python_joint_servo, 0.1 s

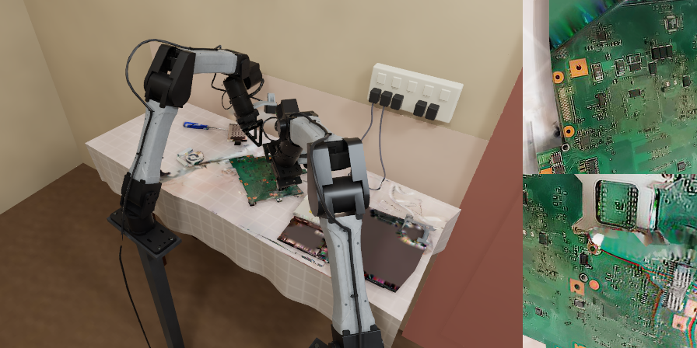R joints 51 132 114 -48 -9 81, 328 126 74, 14 41 -90, -45 -79 -42, 87. L joints 5 122 102 -71 27 41, 409 268 85, 1 -45 -89, -59 -72 36, 88. Camera -347 -379 783, 59 49 -64, 64 -77 0
right.servo_j([0.882, 2.299, 1.995, -0.846, -0.152, 1.410])
right.gripper.move(0.087)
left.servo_j([0.084, 2.130, 1.778, -1.246, 0.467, 0.720])
left.gripper.move(0.088)

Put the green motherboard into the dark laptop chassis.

right.servo_j([0.874, 2.291, 2.003, -0.863, -0.077, 1.425])
right.gripper.move(0.088)
left.servo_j([0.099, 2.135, 1.749, -1.339, 0.450, 0.717])
